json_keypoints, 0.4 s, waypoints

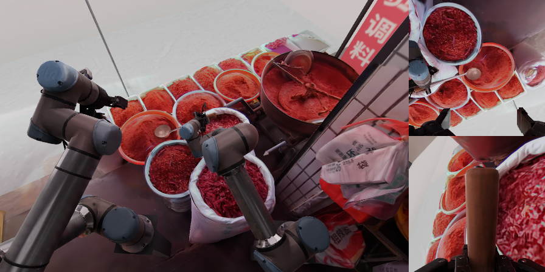R 704 82 725, 75 -24 -62, -65 -42 -63, 29. L 378 403 1221, 46 2 -89, 0 100 2, 87. Camera -133 33 1841, 54 3 -84, 4 -100 0
{"right": {"points": [614.3, 110.7, 799.2, 720.2, 91.8, 740.6, 688.1, 71.2, 709.7]}, "left": {"points": [323.3, 401.3, 1327.3, 378.3, 457.0, 1221.7, 378.5, 349.8, 1219.7]}}

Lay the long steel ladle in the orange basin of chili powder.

{"right": {"points": [614.2, 110.0, 791.4, 710.5, 84.9, 723.6, 697.3, 76.5, 710.9]}}
